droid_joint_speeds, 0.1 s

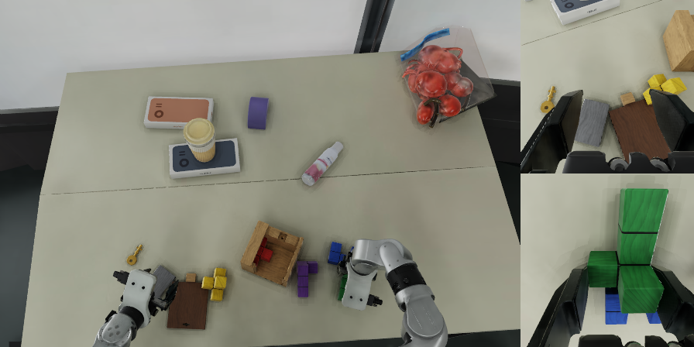R joints -74 -59 80 30 -28 -55 52, 286 -197 17, -2 1 -100, 21 98 1, 48. L joints 15 53 42 -46 -67 66 -9, 249 217 127, 78 -29 -56, -35 -94 -1, 60. Camera 48 -8 1058, 43 3 -90, 3 -100 -2

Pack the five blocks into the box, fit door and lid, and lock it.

[-0.30, -0.31, 0.00, -0.28, 0.63, -0.01, 0.56, 0.58, 0.00, 0.00, 0.00, 0.00, 0.00, 0.00, 0.00, 0.27]
